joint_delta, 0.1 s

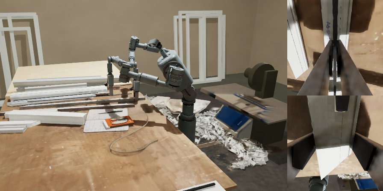R joints 46 95 -12 -91 102 77 79, 438 -20 15, 0 1 -100, 26 -97 -1, 64. L joints -46 105 10 -51 -105 96 -79, 653 29 64, -5 16 -99, 25 -95 -17, 5. Base. Head 24 58. Camera 276 2142 830, 4 -94 -34, -100 -4 0

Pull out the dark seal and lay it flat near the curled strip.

R500500500500500500500495 L488487488530497499544495 B500500500
